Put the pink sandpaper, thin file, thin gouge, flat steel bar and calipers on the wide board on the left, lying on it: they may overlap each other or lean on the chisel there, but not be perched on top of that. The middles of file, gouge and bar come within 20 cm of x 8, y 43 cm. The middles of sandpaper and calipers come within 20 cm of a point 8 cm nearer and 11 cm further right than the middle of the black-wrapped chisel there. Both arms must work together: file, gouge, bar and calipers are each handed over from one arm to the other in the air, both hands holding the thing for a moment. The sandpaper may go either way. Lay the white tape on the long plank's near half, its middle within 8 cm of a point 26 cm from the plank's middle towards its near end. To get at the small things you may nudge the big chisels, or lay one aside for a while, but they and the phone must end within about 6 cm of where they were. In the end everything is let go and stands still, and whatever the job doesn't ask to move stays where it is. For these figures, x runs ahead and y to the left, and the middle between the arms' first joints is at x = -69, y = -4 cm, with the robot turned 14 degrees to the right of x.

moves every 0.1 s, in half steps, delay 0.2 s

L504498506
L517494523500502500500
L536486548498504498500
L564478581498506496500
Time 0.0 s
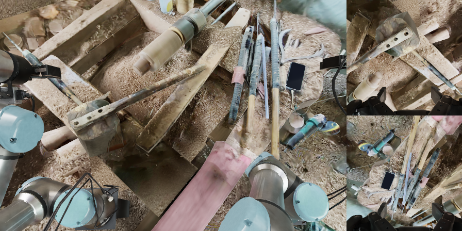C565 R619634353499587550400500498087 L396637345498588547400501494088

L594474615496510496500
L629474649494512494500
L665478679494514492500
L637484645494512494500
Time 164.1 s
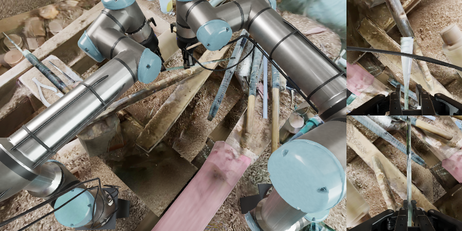C565 R508668379501600500519500402010 L486664375531595506481500598033

L506510498
L504504500
hold
hold
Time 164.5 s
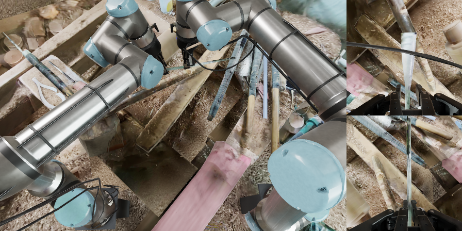C565 R508668379501600500519500402010 L487668375532595506480500598033

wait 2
L502500500500500500467
L502500500500500500467
L502500500500500500467
hold
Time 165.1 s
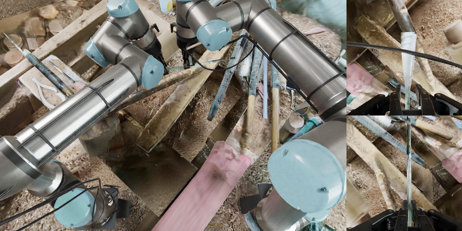C565 R508668379501600500519500402010 L487668375532595506481500598033

L500500500500500500481
L500500500500500500487
L500500500500500500487
L500500500500500500487
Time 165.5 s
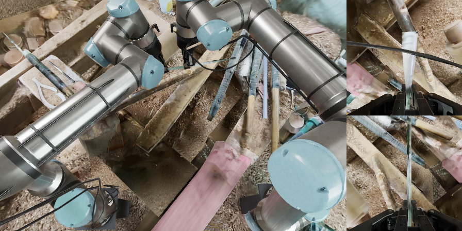C565 R508668379501600500519500402010 L488668375532595506481501598014

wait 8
R500500500500500500514
R500500500500500500513
R500500500500500500513
R500500500500500500513
R500500500500500500505
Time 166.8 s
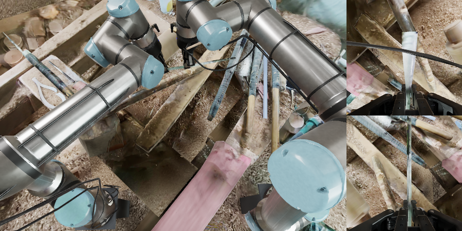C565 R508668379500600500519500402013 L488669375532595506481501598014

hold
hold
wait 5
R500488500500500500523
R500476500500500500523
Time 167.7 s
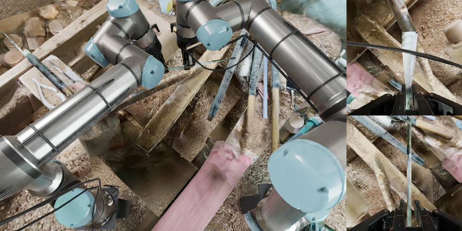C565 R508668379500600500519500402023 L488669375532595506481501598014

R500464500500500500523
R500464500500500500523
R502460500500500500510
R502458500
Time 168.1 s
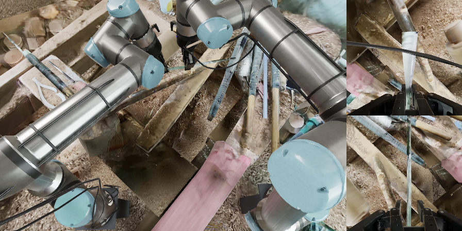C565 R507666379500600500519500402036 L488669375532595506481501598014

R502462500
R500472500
R500482500
R500490500
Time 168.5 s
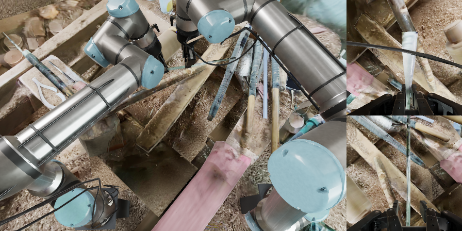C565 R508661379500600500519500402046 L488668375532595506481501598014

R500496500
hold
hold
hold
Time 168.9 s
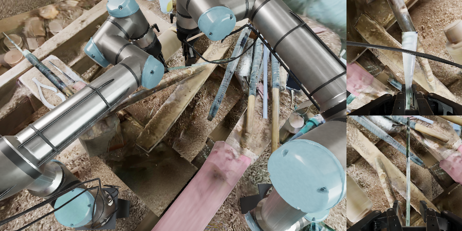C565 R508659379500600500519500402046 L488668375532595506481501598014

hold
L494502506500498500490
L481510521500488502490
L458520546498474504490
L428536576498456508490
L396552607495438510490
L361566633495420512490
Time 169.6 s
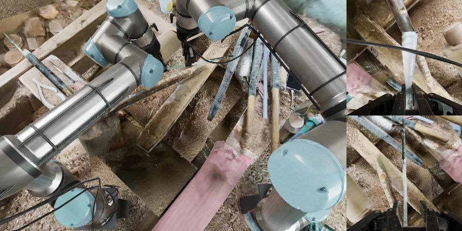C565 R508659379500600500519500402046 L485669377531595507476501597013

L324580653493404514490
L287592663493388516490
L325574627495410512490
L297582628495402512490
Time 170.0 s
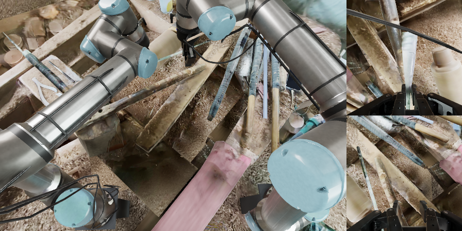C565 R508659379500600500519500402046 L473675389525596512453501588013

L269590626497394512490
L311572599497414510490
L273584601499402512490
L243592593501392512490
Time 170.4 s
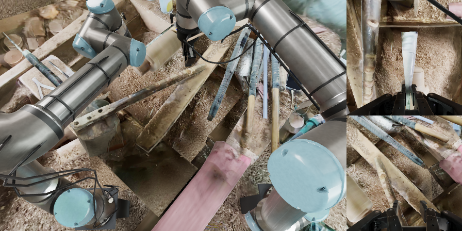C565 R508659379500600500519500402046 L446686408511598518418499557013

L288576571501412510490
L254586566503400512490
L229592554505394512490
L280576539503414510490
